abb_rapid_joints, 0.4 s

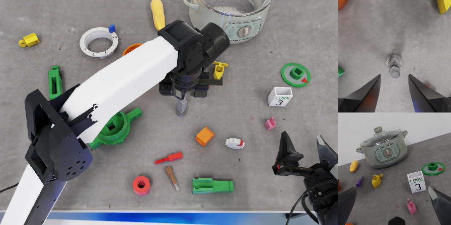R joints 1 0 6 -12 -5 20, 236 -281 164, 98 9 -15, 4 -94 -34, 88. L joints -47 132 131 -75 -11 -43, 371 -34 115, 25 -2 -97, -3 -100 2, 34. Camera 4 -1 706, 46 0 -89, 3 -100 2
T_ROB_R: MoveAbsJ [0.6,0.3,6.2,-11.5,-4.9,19.7], vmax, fine, tool0;
T_ROB_R: g_MoveTo 88.4;
T_ROB_L: MoveAbsJ [-46.8,132.2,131.3,-75.4,-11.0,-43.5], vmax, fine, tool0;
T_ROB_L: g_MoveTo 34.3;

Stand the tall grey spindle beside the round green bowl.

T_ROB_L: MoveAbsJ [-46.4,133.3,127.9,-71.5,-11.3,-43.2], vmax, fine, tool0;
T_ROB_L: g_MoveTo 34.1;
